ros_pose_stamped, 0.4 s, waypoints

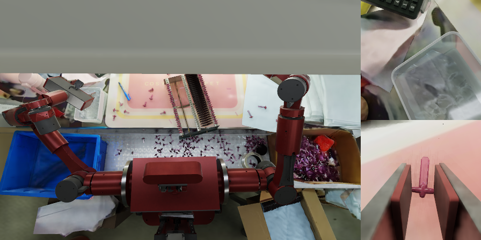R 630 -214 190, 32 -13 -94, -37 -93 1, 17. L 447 415 280, 58 -2 -81, -50 -80 -34, 92. Base. Camera 65 -20 1036, 28 -1 -96, -2 -100 0
right_pose: {position: {x: 0.6300, y: -0.2137, z: 0.1904}, orientation: {x: 0.967, y: -0.183, z: 0.173, w: 0.037}}
right_gripper: {position: 0.0166}
left_pose: {position: {x: 0.4474, y: 0.4148, z: 0.2795}, orientation: {x: -0.902, y: 0.305, z: -0.293, w: 0.089}}
left_gripper: {position: 0.0918}
base: {forward: 0.0000, left: 0.0000, turn_left: 0.000}

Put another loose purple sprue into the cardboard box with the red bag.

right_pose: {position: {x: 0.5982, y: -0.3082, z: 0.2086}, orientation: {x: 0.968, y: -0.184, z: 0.142, w: 0.100}}
right_gripper: {position: 0.0000}
left_pose: {position: {x: 0.4474, y: 0.4149, z: 0.2795}, orientation: {x: -0.902, y: 0.305, z: -0.293, w: 0.089}}
base: {forward: 0.0000, left: 0.0000, turn_left: 0.001}
